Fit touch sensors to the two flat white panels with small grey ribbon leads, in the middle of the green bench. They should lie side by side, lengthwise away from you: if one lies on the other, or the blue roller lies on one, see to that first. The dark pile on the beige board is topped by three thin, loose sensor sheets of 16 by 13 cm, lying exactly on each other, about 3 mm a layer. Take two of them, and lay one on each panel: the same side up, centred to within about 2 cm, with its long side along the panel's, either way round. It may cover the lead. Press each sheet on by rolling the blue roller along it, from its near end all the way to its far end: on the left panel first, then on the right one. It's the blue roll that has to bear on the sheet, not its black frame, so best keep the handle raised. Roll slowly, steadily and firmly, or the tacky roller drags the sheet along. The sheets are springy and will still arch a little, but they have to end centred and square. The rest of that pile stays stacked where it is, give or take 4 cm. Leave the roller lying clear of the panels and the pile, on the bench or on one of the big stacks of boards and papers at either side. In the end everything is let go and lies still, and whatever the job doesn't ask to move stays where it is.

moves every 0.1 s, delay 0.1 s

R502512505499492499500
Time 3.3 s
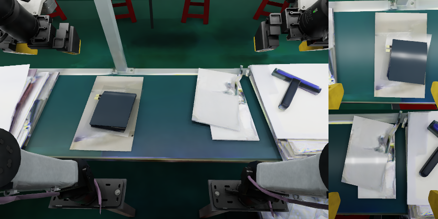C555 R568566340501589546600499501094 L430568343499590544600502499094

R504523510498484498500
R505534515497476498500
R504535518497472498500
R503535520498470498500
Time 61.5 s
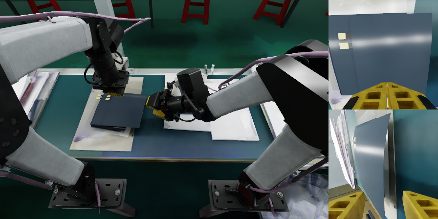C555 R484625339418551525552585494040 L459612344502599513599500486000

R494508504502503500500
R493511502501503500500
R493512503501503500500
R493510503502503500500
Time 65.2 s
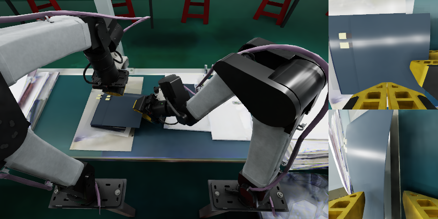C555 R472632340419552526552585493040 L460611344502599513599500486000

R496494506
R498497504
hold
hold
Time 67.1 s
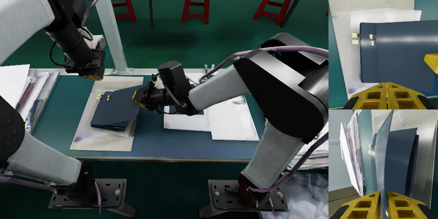C555 R470619345416546528548588497005 L448595347510598519599492492000

R500472494495500487500 L508481499507495489500
R506471491495500487500 L510482499507495489500
R509475490497500489500 L509485500506496490500
R524485492498499492498 L510487502505496491500
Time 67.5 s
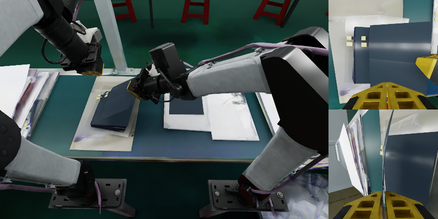C555 R468608346420553528554584495003 L450590346518595525598483495000

R537498492498498494498 L512487503505496491500
R547505494498497495498 L514487504506496490500
R552506496499497497498 L518486504507497490500
R549504493499495498498 L520486504507497490500
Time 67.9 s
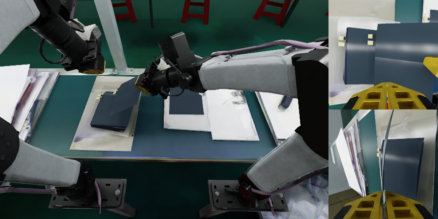C555 R478606347423557529558581493003 L452588346524593527597476499000

R545502490500493499499 L522489504506498491500
R544501489500493500499 L524492503505499491500
R544501488500492500499 L524495503505498491500
R543502487500492500499 L523497502505498491500
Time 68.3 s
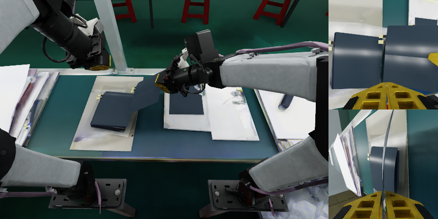C555 R493606350424558530558581492003 L458584347530590532595469499000

R542502487499492500499 L523498501504498491500
R542502485499492501499 L523497502504498491500
R541502485499492501499 L523497503504498491500
R540499485500491502499 L523498503504498491500
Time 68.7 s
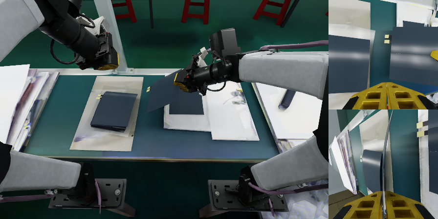C555 R508608352425559529559580492003 L465583347536587535593462499000

R539497486500491502499 L523498503504498491500
R537495488500491503499 L523497503504498492500
R537497489500491503499 L516498503504499493500
R537500488499491503499 L510498503504499495500
